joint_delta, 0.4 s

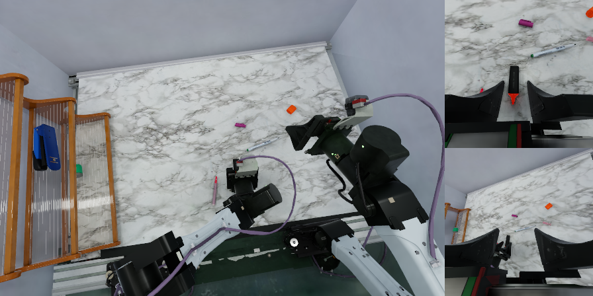R joints 6 51 46 -18 -5 20, 313 -243 246, 89 19 -41, 3 -93 -36, 85. L joints -71 120 69 -6 -53 -50, 262 -76 29, 87 -5 -50, -6 -100 0, 53. Camera 149 -1 766, 27 -4 -96, -16 -99 0

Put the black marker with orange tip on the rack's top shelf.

L509521510501503504499
